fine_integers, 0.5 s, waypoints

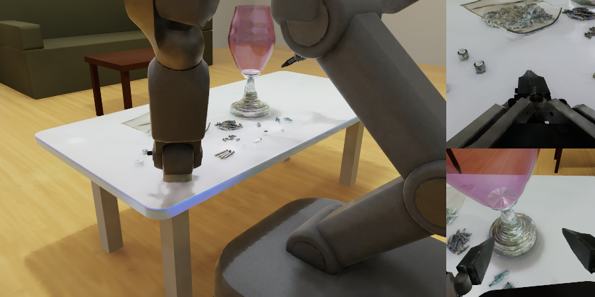R 309 -341 190, 80 19 -57, 25 -97 2, 88. L 271 195 20, 70 -59 -40, -64 -77 0, 0. Camera -487 802 452, 64 -66 -40, -72 -70 0
30869,-34109,18981,-26725,-3534,-14120,8820,27112,19460,2017,22163,-8019,14470,0

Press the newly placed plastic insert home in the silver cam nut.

30869,-34109,18981,-26725,-3534,-14119,8820,27142,19461,2155,22179,-8010,14471,0
